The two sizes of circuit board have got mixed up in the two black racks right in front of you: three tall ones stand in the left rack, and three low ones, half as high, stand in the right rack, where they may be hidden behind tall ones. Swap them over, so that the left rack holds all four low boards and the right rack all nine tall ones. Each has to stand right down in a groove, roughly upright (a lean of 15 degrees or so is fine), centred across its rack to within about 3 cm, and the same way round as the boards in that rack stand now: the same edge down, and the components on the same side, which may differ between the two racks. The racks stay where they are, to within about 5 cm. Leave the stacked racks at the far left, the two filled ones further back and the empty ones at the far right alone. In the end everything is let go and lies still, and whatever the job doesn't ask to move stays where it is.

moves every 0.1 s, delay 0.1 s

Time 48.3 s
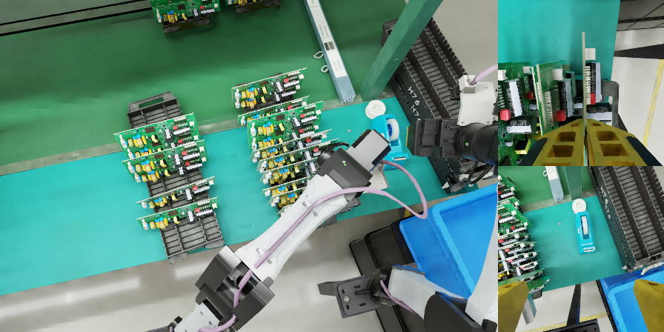C572 R594662319500588547600500501094 L554704301518598510528505404002

L512516494496499499499
L511516494496499499499
L511516494496499499499
L500500500500500500499
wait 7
L497501499
L493501499500500498499
L490501498501500497499
L489501496
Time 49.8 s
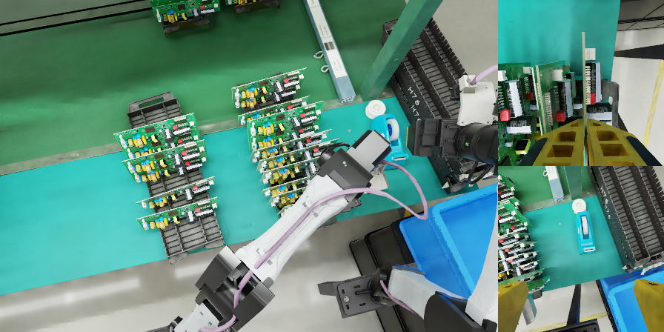C572 R594662319500588547600500501094 L554704301518598511528505404002

L488500497
L486500496
L484500495499500500499
L484501494
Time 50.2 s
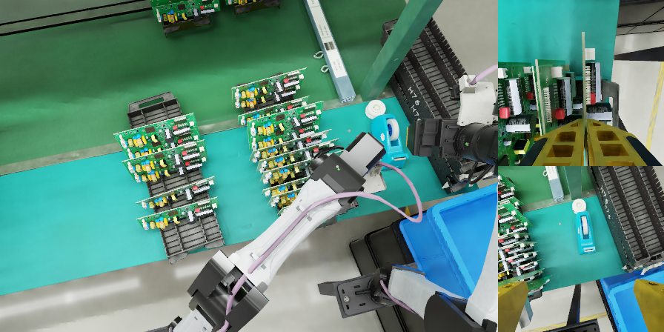C572 R594662319500588547600500501094 L553704301522597513528506404002

L484501494
L484503494
L485502494
L486501494
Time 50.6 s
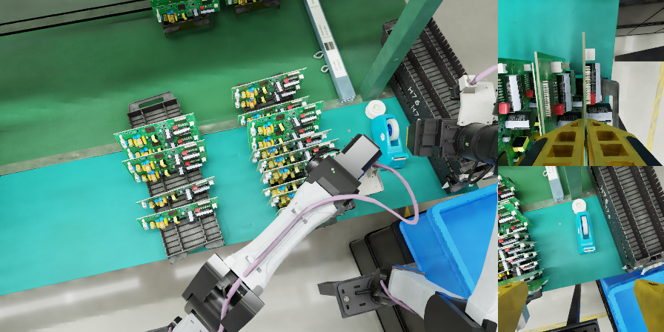C572 R594662319500588547600500501094 L552704301523596513528506404002

L486501495
L487502495
L487502495
L487502495
L488501495
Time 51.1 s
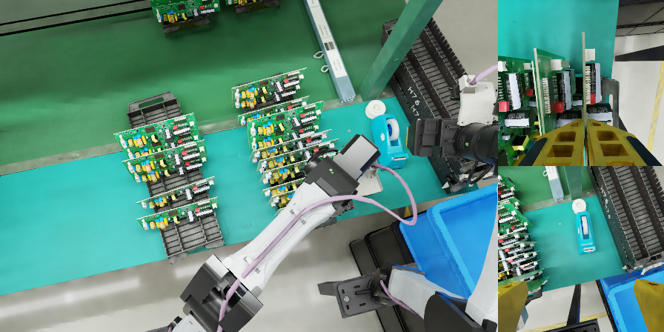C572 R594662319500588547600500501094 L551704300523596513528506404002

L491501496
L493501497
L495501497
L496501497
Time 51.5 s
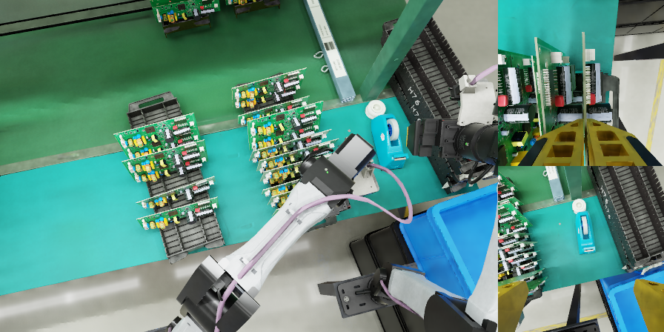C572 R594662319500588547600500501094 L550704300524596512528505404002

L496501497
L496501497
L497501497
L498501497
L499500498
L499500498
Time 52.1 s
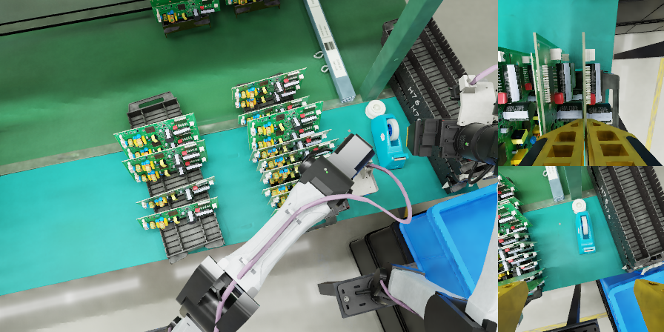C572 R594662319500588547600500501094 L549704300523597512528505404002

L499500498
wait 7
L500500498500500500515
L500500498500500500515
L502500501501500499511
L511495509504500495500
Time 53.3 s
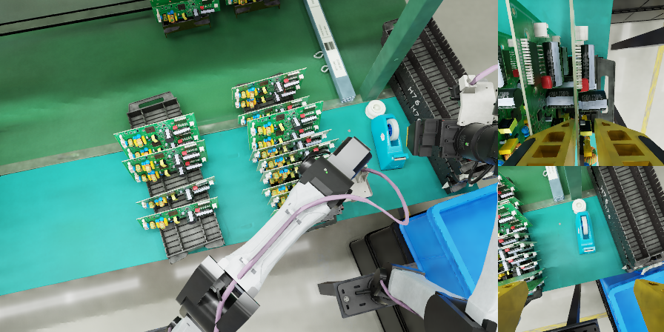C572 R594662319500588547600500501094 L545706297517598508528503404015

L513494511505500493500
L513494511505500494500
L513488510505500494500
L511483508504500494500
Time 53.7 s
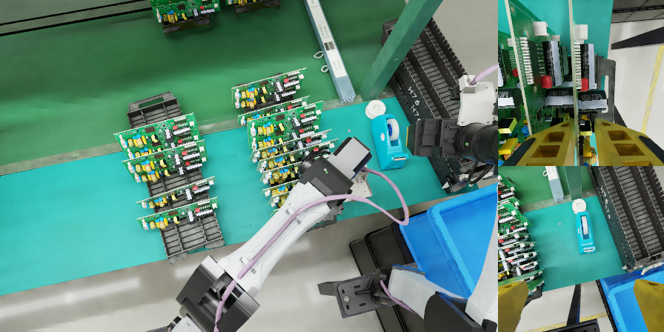C572 R594662319500588547600500501094 L546706297517598508528503404016

L509475507504500495500
L507471504503500496500
L492471502501500496500
L476474501500500496500
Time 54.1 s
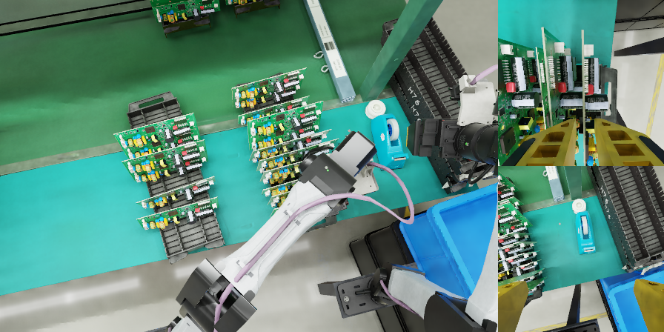C572 R594662319500588547600500501094 L548699300521597512528506404016

L463480500500501495500
L455485502500501494500
L455491502500502493500
L471495502500504494500
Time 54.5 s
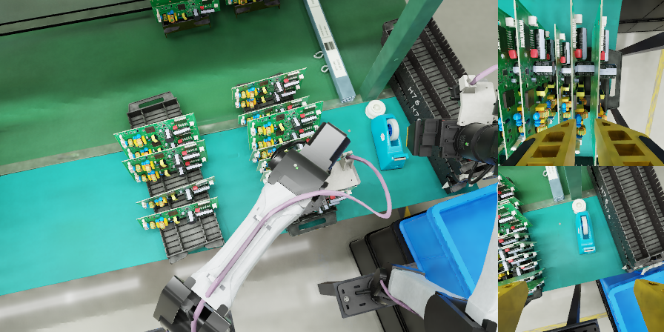C572 R594662319500588547600500501094 L535693300524596514532505405016

L474500503501505493500
L473502505503505491500
L467503505503504491500
L467504508505503490500
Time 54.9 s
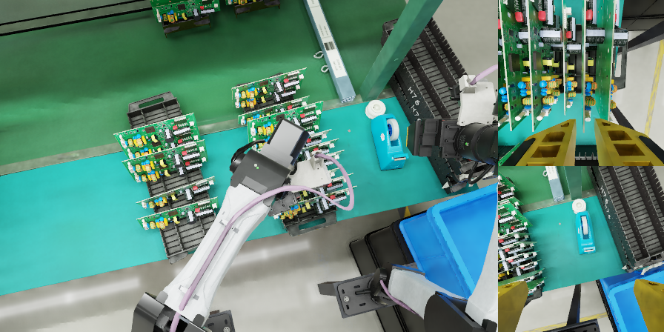C572 R594662319500588547600500501094 L523693300528595512532503405016

L472506509506505489500
L478514508506505489500
L483518509505506489500
L492522510506506489500
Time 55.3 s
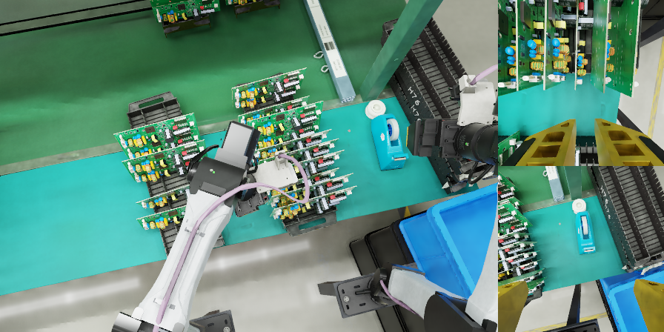C572 R594662319500588547600500501094 L510697301535593514534502406016

L497523510506506489500
L503523510506506490500
L507521512506505490500
L510518513506505492500
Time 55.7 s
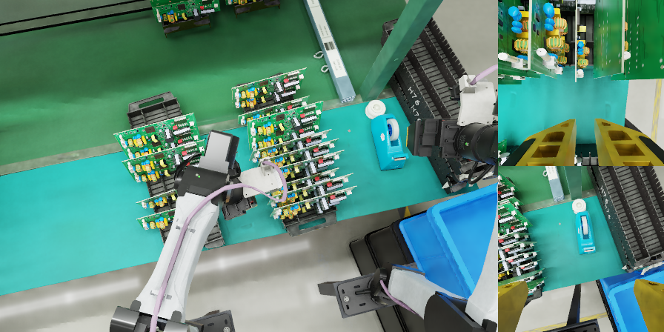C572 R594662319500588547600500501094 L507707301541590514532500405016

L511520513505504493500
L509515511504503495500
L510517510502502496500
L511516509502502496500
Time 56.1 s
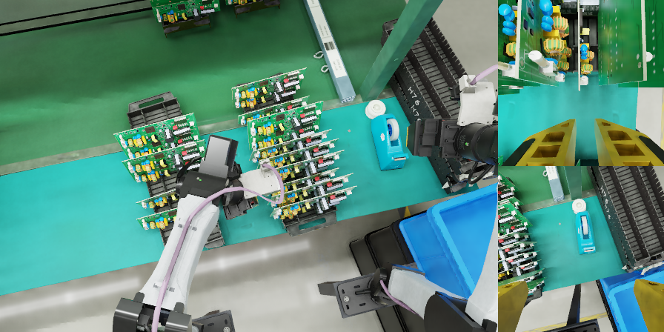C572 R594662319500588547600500501094 L508711303544588516530503405016

L510514507501502497500
L511514506500502497500
L512512505500502497500
L513513505500501497500
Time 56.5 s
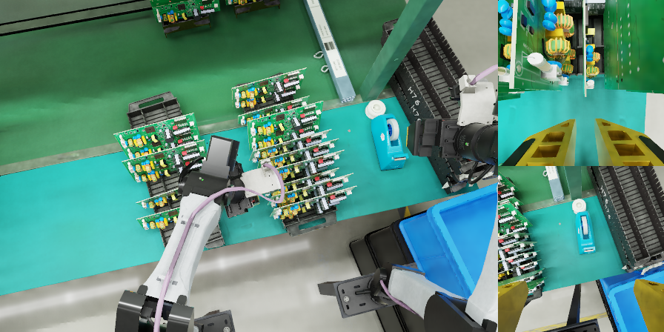C572 R594662319500588547600500501094 L509714305545587518530504405016

L510512503499501497500
L510511504
L511510505
L513510504
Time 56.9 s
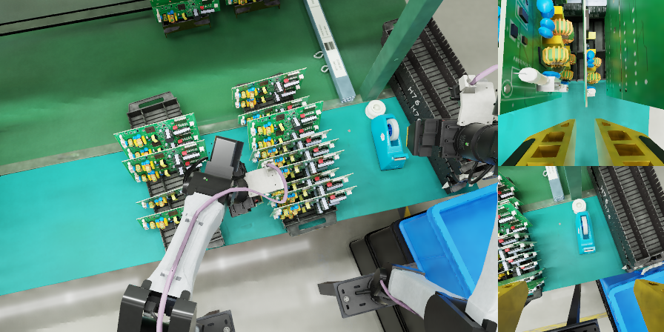C572 R594662319500588547600500501094 L511716305546587518530504405016

L511509504
L508507504
L505506504
L505505503
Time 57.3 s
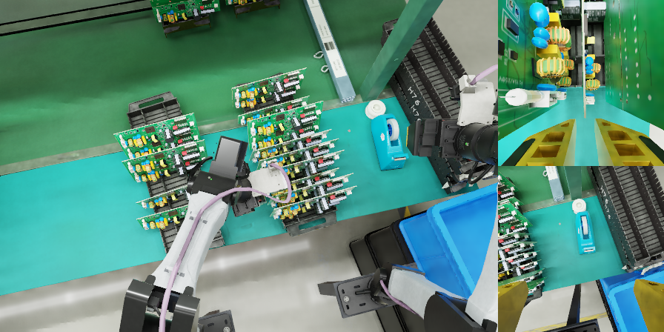C572 R594662319500588547600500501094 L513717306546587518529504405016

L505506503
L505504502
L504502501
L503499500
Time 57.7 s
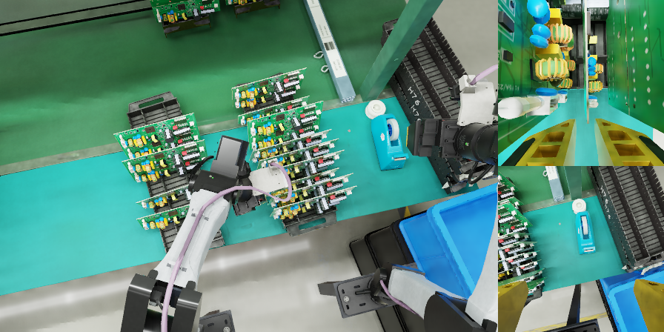C572 R594662319500588547600500501094 L513718306546587517529503404016

L502499500
hold
hold
hold
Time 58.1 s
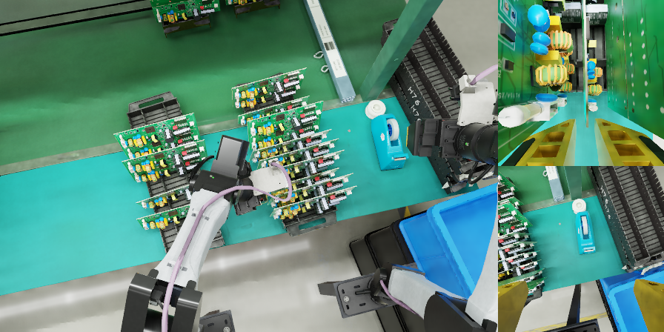C572 R594662319500588547600500501094 L514718306548586517529503404016

hold
L499500500500500500484
L499500500500500500484
L500500500
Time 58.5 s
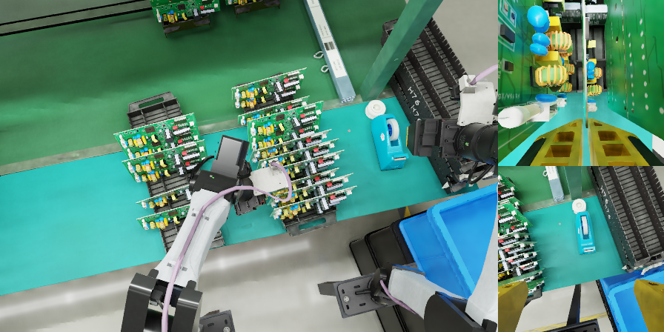C572 R594662319500588547600500501094 L514718306548586517529503404004

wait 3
L497500499
L495500498
L491500497
L488500495
L483500493
L480500492
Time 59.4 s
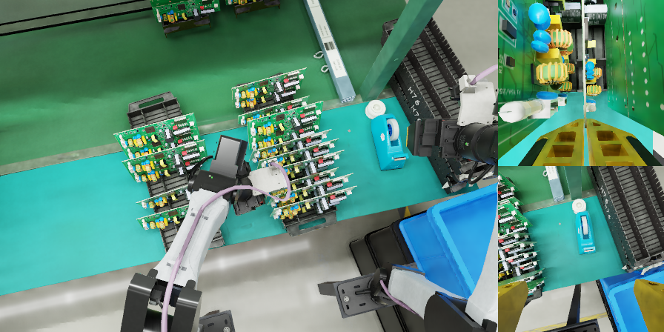C572 R594662319500588547600500501094 L513718306549586517529502404002

L480500491
L481500492500501503499
L482499492500500503499
L482499492500500503499
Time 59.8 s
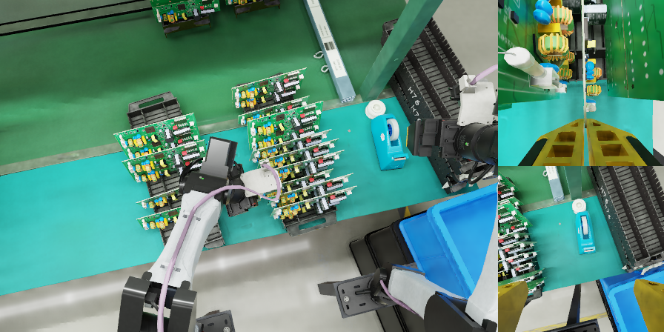C572 R594662319500588547600500501094 L510718306550585516528502404002

L483499492500500504499
L484499492500500504499
L485499493500500503499
L486499493500500503499
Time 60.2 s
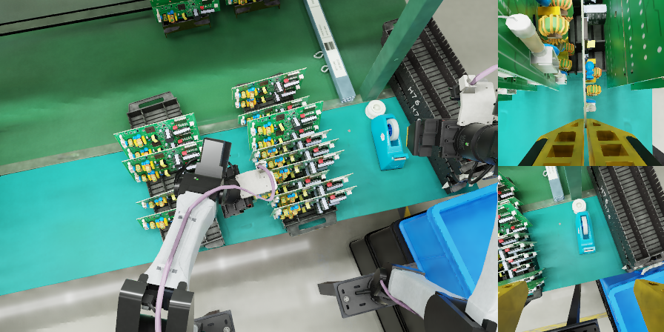C572 R594662319500588547600500501094 L508718305550585516528502404002

L488499493500500503499
L490499494500500503499
L490499494500500503499
L490499494500500503499
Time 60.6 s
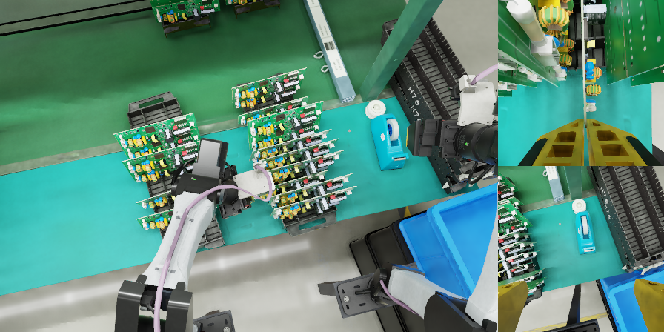C572 R594662319500588547600500501094 L507718305550585516528502404002

L491499494500500503499
L492499495500500503499
L496499496
L499499498
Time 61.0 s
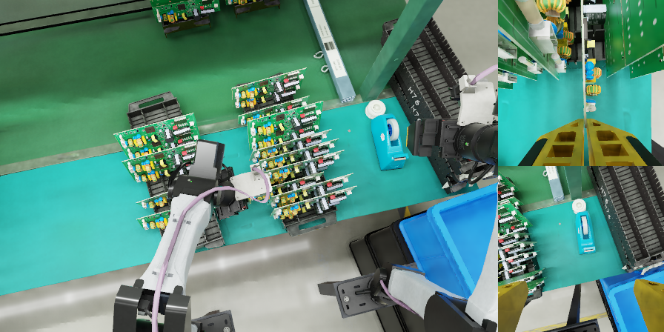C572 R594662319500588547600500501094 L505718304548586517528503404002

hold
hold
hold
L501500500500500500514
L501500500500500500512
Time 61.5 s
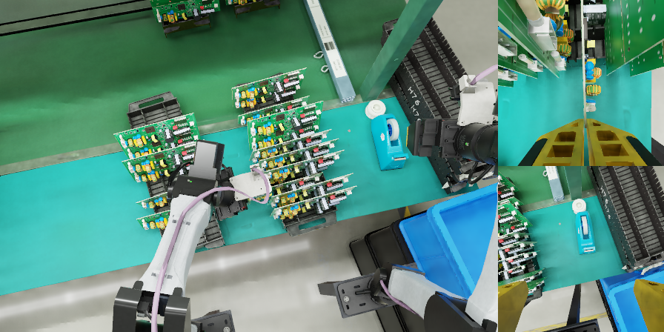C572 R594662319500588547600500501094 L504718304548586517528503404003

L501500500500500500509
L501499502
L501499502
L501499502
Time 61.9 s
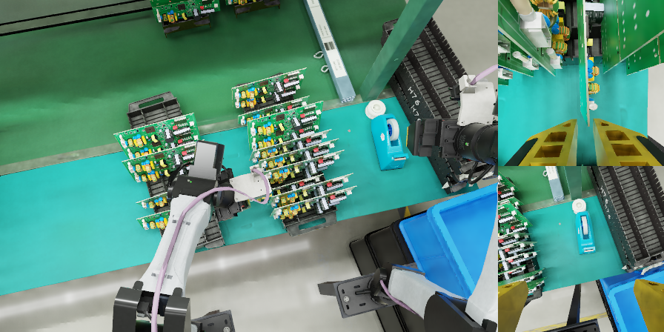C572 R594662319500588547600500501094 L504718303547587515528502404013

L501496502
L501493501
L502490502
L504487502
L508487505501499501500
L513488507
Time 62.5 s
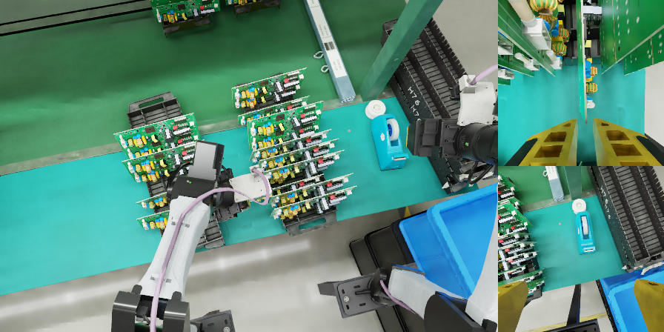C572 R594662319500588547600500501094 L504716302547587515528502404013

L516491509
L517495510
L512497509
L511501510
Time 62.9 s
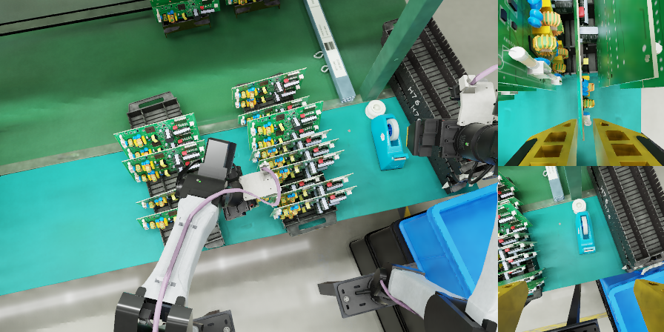C572 R594662319500588547600500501094 L509714303547587516527503404013

L510504511
L510504512
L509505513
L508506514
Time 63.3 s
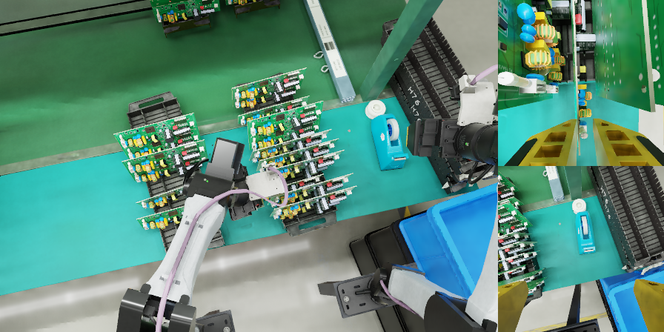C572 R594662319500588547600500501094 L511714303547587515527502404013

L507506513
L506508512
L505508511
L504508510
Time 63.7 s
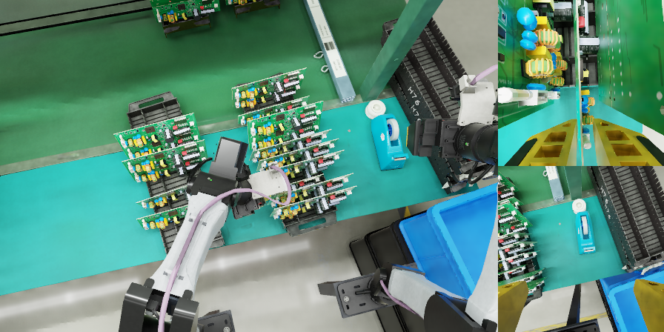C572 R594662319500588547600500501094 L513716304547587516528503404013

L503508508
L503507506
L502507505
L502507505
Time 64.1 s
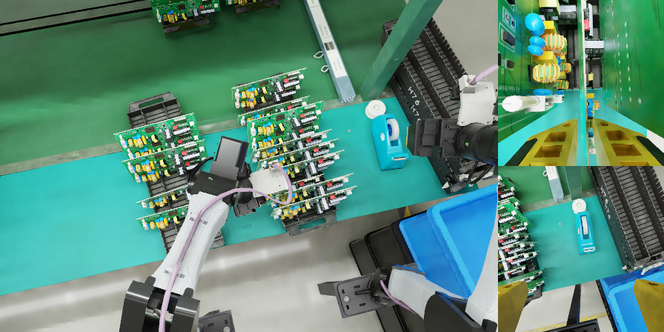C572 R594662319500588547600500501094 L513716305547587517528504404013

L501506504
L501503503
L501499502
L501499502
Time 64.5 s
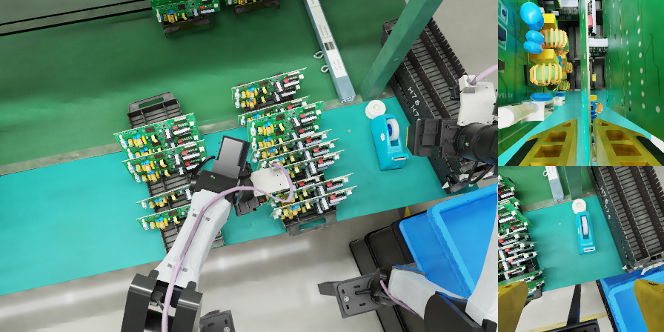C572 R594662319500588547600500501094 L514718306546587517529503404013

hold
hold
L500499501500500501487
L500499501500500501487
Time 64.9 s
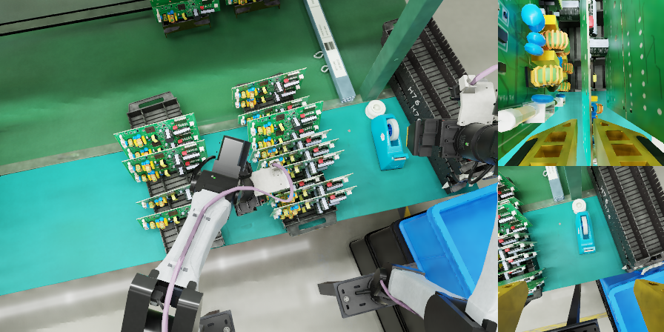C572 R594662319500588547600500501094 L514718306546587517529503404008

hold
hold
hold
hold
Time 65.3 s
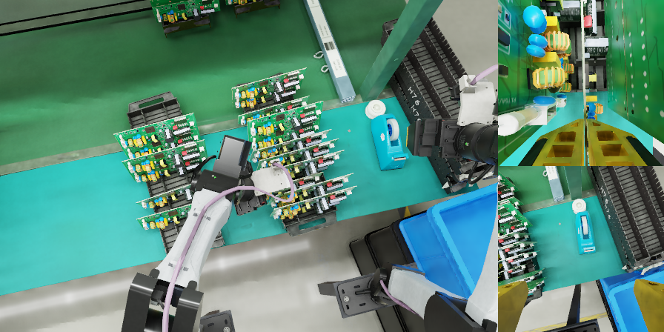C572 R594662319500588547600500501094 L514718306546587517529504404002

L495499499
L490500498
L486500497
L483500494
L479500493
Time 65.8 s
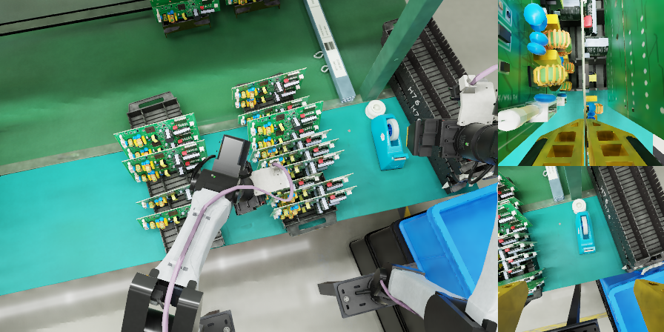C572 R594662319500588547600500501094 L513718306546587516528503404002

L477499492
L476498491
L477497491
L480493493
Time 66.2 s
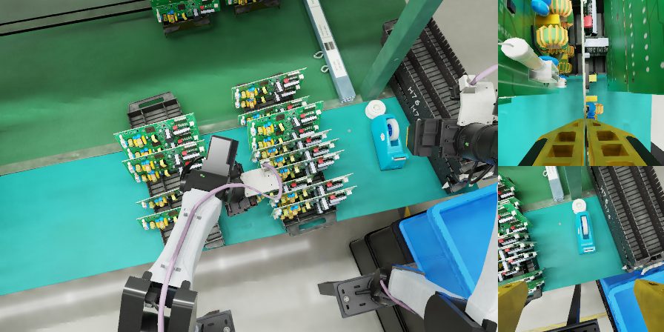C572 R594662319500588547600500501094 L508718305546587515528501404002

L482489494501500500499
L485485495
L488481496
L491476497503501499499
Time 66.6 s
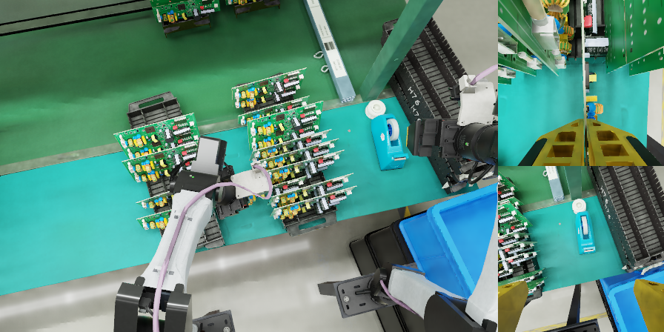C572 R594662319500588547600500501094 L504717303545588514529500404002

L493472499504502498499
L493471498504502498499
L493472497503501498499
L492473494503501498499
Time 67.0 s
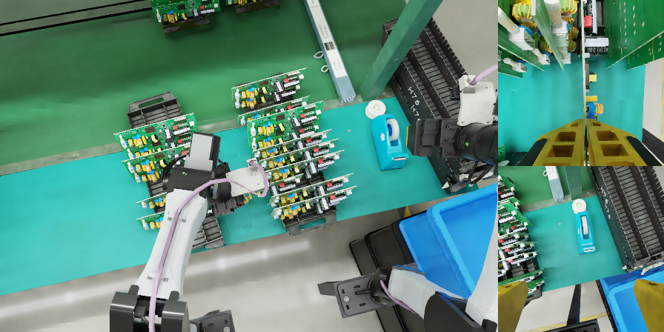C572 R594662319500588547600500501094 L501712304544588514529501404002

L491473493502501497499
L488474491502501497499
L486474490502502497499
L485477488502502497499
